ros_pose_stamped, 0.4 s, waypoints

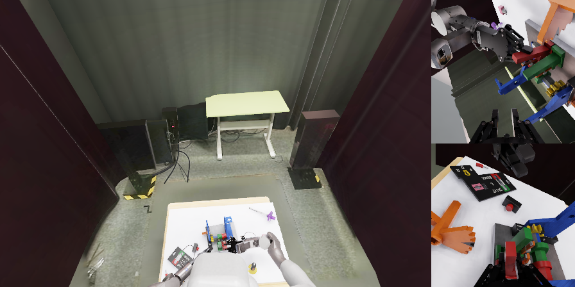R 337 -52 71, 8 89 -45, 92 11 38, 14. L 303 44 169, 64 -75 -20, 24 44 -86, 21. Camera -55 -9 1386, 71 -2 -71, -6 -100 -3
right_pose: {position: {x: 0.3372, y: -0.0520, z: 0.0706}, orientation: {x: -0.490, y: -0.696, z: -0.455, w: 0.261}}
right_gripper: {position: 0.0141}
left_pose: {position: {x: 0.3028, y: 0.0435, z: 0.1688}, orientation: {x: -0.083, y: 0.770, z: -0.523, w: 0.356}}
left_gripper: {position: 0.0207}

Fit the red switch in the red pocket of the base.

right_pose: {position: {x: 0.3431, y: -0.0507, z: 0.0699}, orientation: {x: -0.522, y: -0.681, z: -0.411, w: 0.307}}
right_gripper: {position: 0.0000}
left_pose: {position: {x: 0.3027, y: 0.0436, z: 0.1687}, orientation: {x: -0.082, y: 0.771, z: -0.522, w: 0.356}}
left_gripper: {position: 0.0197}
